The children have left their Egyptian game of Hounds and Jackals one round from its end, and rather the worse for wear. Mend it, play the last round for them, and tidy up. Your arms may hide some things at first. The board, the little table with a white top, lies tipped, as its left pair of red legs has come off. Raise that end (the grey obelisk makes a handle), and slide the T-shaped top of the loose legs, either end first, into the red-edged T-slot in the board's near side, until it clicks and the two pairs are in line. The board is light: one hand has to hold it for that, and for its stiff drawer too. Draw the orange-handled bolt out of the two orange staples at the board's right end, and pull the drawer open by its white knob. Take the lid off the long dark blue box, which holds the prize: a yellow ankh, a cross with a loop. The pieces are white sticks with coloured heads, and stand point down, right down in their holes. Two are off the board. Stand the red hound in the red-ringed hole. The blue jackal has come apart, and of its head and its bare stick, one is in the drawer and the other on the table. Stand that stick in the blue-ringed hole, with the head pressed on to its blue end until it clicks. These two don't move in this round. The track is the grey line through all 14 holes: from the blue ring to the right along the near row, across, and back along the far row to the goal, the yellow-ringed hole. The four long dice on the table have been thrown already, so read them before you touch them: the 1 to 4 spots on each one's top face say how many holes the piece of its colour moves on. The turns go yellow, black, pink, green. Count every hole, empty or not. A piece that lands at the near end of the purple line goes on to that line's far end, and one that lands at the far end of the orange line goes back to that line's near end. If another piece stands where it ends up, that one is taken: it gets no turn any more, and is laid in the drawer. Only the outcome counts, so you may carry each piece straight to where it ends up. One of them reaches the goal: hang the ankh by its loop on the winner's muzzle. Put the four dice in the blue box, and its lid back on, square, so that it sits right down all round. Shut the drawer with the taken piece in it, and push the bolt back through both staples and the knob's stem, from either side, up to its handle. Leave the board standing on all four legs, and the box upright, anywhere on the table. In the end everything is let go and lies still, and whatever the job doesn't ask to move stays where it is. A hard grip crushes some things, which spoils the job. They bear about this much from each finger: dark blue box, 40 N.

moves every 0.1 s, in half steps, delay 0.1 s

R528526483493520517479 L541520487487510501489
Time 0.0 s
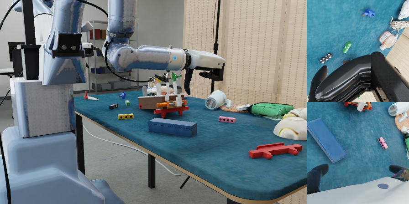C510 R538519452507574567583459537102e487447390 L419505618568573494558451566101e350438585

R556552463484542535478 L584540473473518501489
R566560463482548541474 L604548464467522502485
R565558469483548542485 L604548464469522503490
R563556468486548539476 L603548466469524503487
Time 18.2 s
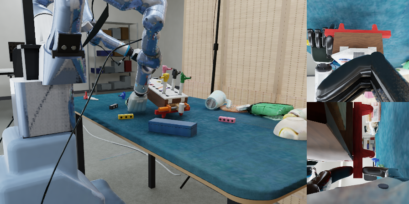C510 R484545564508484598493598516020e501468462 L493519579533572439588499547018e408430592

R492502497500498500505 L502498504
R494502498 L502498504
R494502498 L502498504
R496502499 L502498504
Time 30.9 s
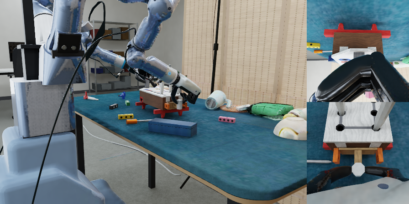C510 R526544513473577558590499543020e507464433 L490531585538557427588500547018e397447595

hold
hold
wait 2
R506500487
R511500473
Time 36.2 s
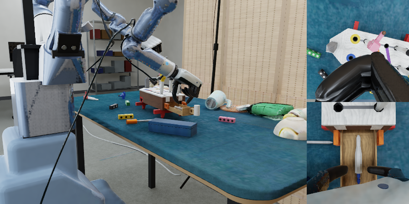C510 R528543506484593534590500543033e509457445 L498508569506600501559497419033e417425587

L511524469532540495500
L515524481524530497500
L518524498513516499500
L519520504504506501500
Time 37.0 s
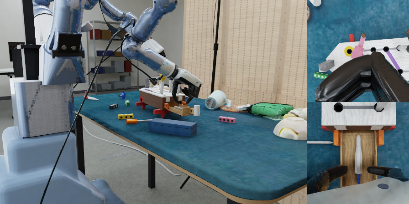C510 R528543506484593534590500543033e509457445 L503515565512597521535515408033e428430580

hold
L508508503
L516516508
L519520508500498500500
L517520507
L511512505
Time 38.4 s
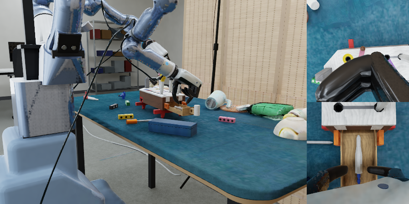C510 R528543506484593534590500543033e509457445 L508518566512597521536515408019e431437578

hold
hold
L496500502497500498490
L494500505495500494490
L494500505495500494490
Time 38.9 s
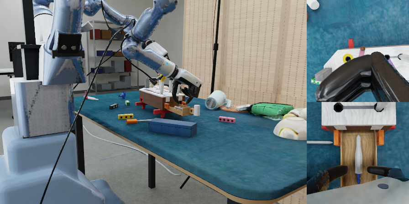C510 R528543506484593534590500543032e509457445 L507518567513597519537513408019e430438579

L494500505495500494490
L496492502496500495490
L497482501
L500468500
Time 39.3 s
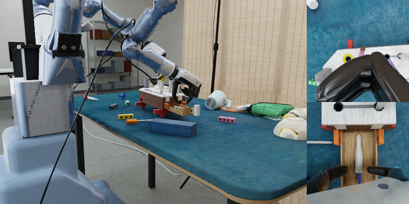C510 R528543506484593534590500543032e509457445 L506518568516597516537509408019e428438581

L504456501
L507446500
L506442499
L507460505488476492490
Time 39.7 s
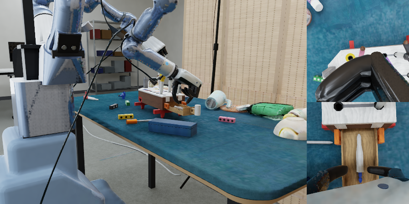C510 R528543506484593534590500543032e509457445 L506510568516597516537509408019e426432582

L509478511479450485490
L509488523473436486490
L511484527473436486490
L509486523473438486490
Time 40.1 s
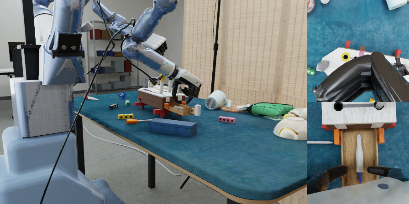C510 R528543506484593534590500543032e509457445 L507505570521597509565492424019e415427588

L507490522470436487490
L503494517474448492490
L495500507478462500490
L499496504484468499490
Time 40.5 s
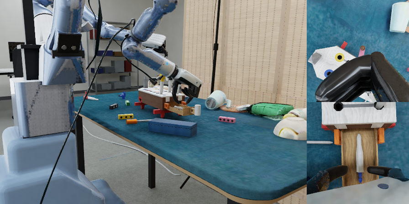C510 R528543506484593534590500543032e509457445 L509503574528596505586477455019e401436595

L500498500481468499490
L498500499484468502490
L498500499489470505490
L499500502494470505490
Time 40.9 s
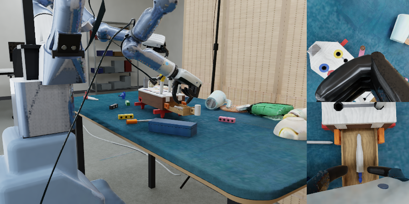C510 R528543506484593534590500543032e509457445 L508503574527596503594474476020e403438594

L499498504497470505490
L494502498500460514490
L489506498503448524490
L485510490505446532490
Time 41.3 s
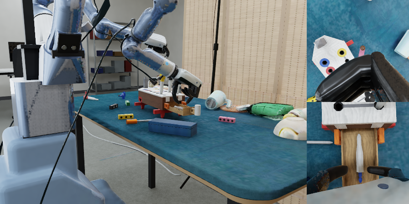C510 R528543506484593534590500543032e509457445 L507504576518598509598482502020e416432588

L481514489507446539490
L486512485508454534490
L487516484505460528490
L490524490503476517490
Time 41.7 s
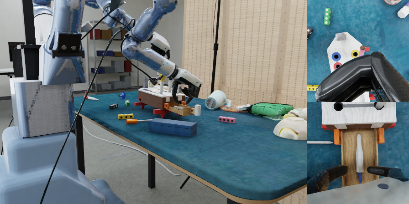C510 R528543506484593534590500543032e509457445 L504507575489598517593504537020e435427572

L495526489500492507490
L498516496
hold
hold
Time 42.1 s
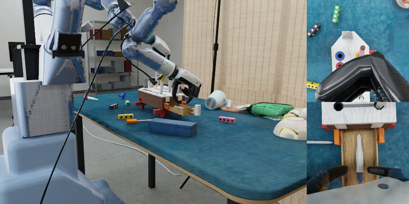C510 R528543506484593534590500543032e509457445 L503511574483597516590509544020e440430566

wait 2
L496500499498500499490
L491502499498500496490
L493508500
L498512503
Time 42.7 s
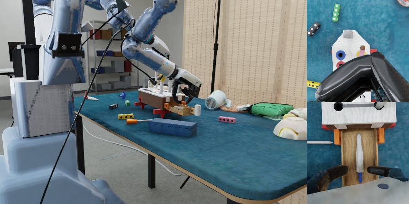C510 R528543506484593534590500543032e509457445 L503511573484598515590508543020e440430567

L499510502
L499510502
L499512502
L499510502
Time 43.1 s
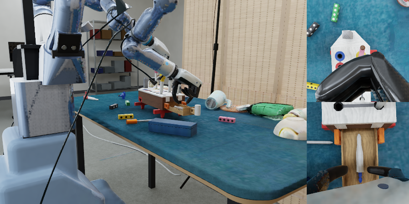C510 R528543506484593534590500543032e509457445 L503513574485598515590507543020e440431567

L499506502
hold
hold
hold
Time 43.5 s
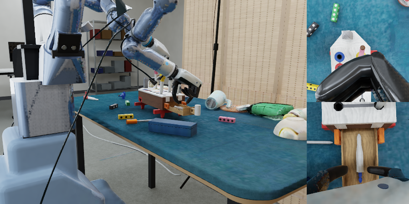C510 R528543506484593534590500543032e509457445 L502514574485598515590507543020e440432567

hold
L500508500
L501516498
L500520500
L500518500
L500510500500500500521
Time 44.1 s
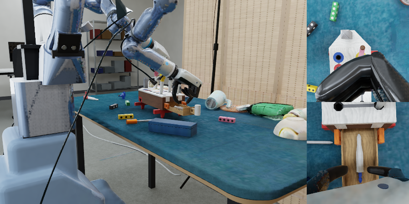C510 R528543506484593534590500543032e509457445 L502517574485598515590507543020e441434566

L500504500500500500521
L500500500500500500517
L500500500500500500505
hold
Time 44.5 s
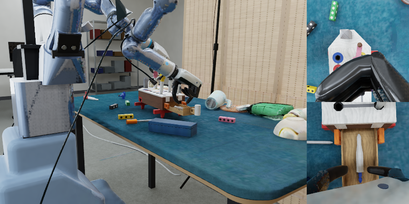C510 R528543506484593534590500543032e509457445 L502518574485598515590507543030e441434566

hold
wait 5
R502512501 L506466495
R503526502500498500500 L512432489
R501534503 L514440490
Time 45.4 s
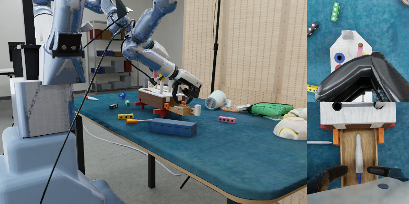C510 R529544507484593534590500543032e509458445 L503514574484597515590508544030e440433566

R501534503500496500500 L505472493
R499522502 L498494496
R499510497 L502494497
R500504500500500500470 L501496498
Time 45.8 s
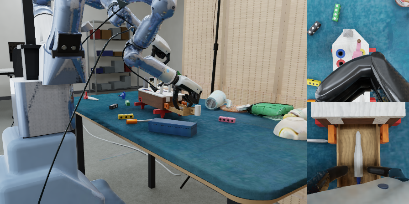C510 R529549507484593534590499544032e508461445 L504509573484598515590508544030e440428566

R498504499500500500470 L501496498
R498502499500500500492 L501496498
R500502500500500500492
R500500500500500500492
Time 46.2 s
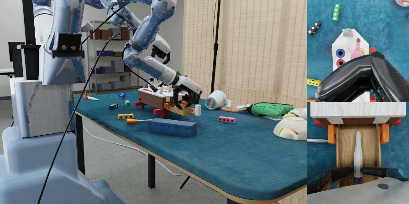C510 R529549507484593534590499544012e508461445 L504508572484598515590508543030e440428566

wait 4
R503492492
R507482486
R508468481
R505460482
R501458484
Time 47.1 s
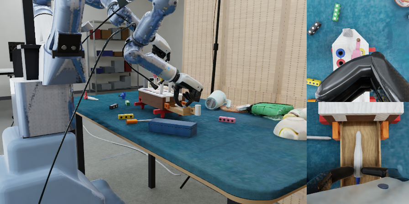C510 R529546504483593534589500545012e509458442 L504508572484598515590508543030e440428566

R503456485
R503472492
R504486498
R502496501
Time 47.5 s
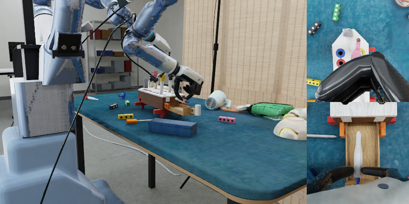C510 R529540502483593534589500545012e511453440 L504508572484598515590508543030e440428566

R504496501
R504496501
R503496502
hold
hold
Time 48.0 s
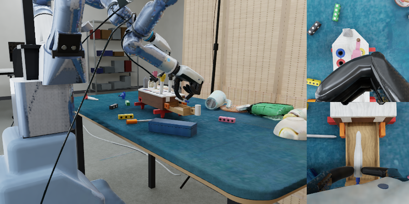C510 R529539502484593534590500545012e511453440 L504508572484598515590508543030e440429567

hold
R503456514498478482492 L467514534496490481500
R505414528498458464492 L437526568494478462500
R507394536499450456492 L414534598498472460505
R507396529496450456492 L419530590498474457505
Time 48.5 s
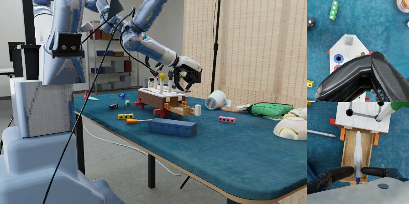C510 R530528506493595531578486561012e511447439 L496511580502599510585493553030e435433573

R506396531496448456492 L417534586495476461505
R507396532497448454492 L415534585495476461500
R507398529497450454492 L411534577494480469500
R508398527494450455492 L406538567490486479500
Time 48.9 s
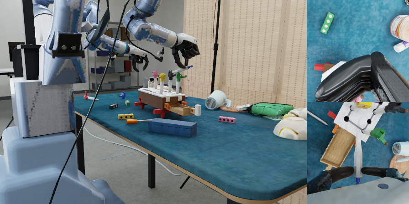C510 R531507513512594530543467584012e511432436 L480517597529595509569473567032e423445584

R502414533494452455492 L403538560486490488500
R497428539494456452492 L397540558485492494500
R471474553494466455492 L398540554481494496500
R452508567494474455492 L396540553482496498500
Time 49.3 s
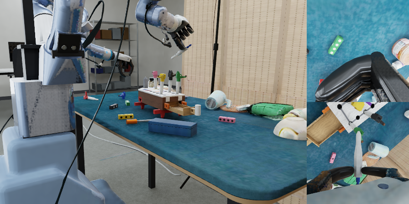C510 R530490521533588534503463593012e509422435 L461524609538592501561474575032e406448593

R425542577495476461492 L395540552482496498500
R420550581495478461492 L395542552482496498500
R418556582494480462492 L395542552484496499500
R418554585494480462492 L393542551484496499500
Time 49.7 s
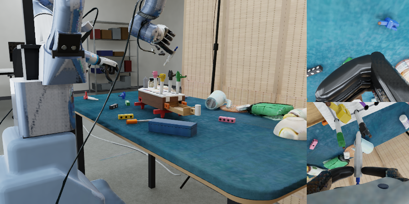C510 R518496536555575538476471593012e511434448 L441532620543590490557482580032e388444596

R418554585495480461492 L393544551482496498500
R419554583495480461492 L393544551482498498500
R418556582495480461492 L392544548483498500500
R419556580495478458492 L391544547483496500500
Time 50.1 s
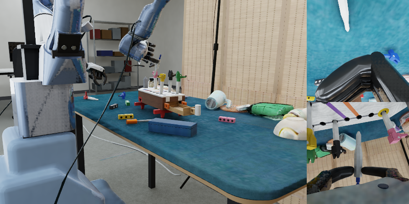C510 R503505553570556544457484589012e506449465 L421540631547586480554490583032e375443595

R425554575494480462492 L392544545481496499500
R432552568495482465492 L393546543481498499500
R459546540496490481492 L427550525489500502500
R482542512497496493492 L459556506495500504500
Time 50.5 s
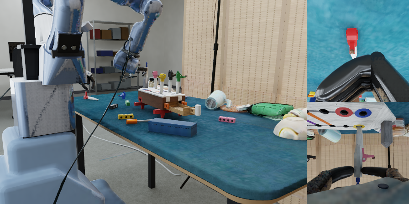C510 R490515567577539551444500583012e497459477 L402547642551581472551498586032e367449593

R497522501 L487538494
R497510498 L491516496
R496504499 L494504498
R497504501 L495502497
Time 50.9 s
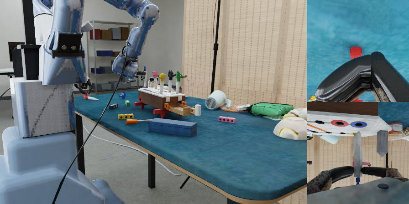C510 R489519568577537552444501583012e494462478 L399552642550581470552500586032e366455591

L495504497
L497504498
R497502498 L496502499
hold
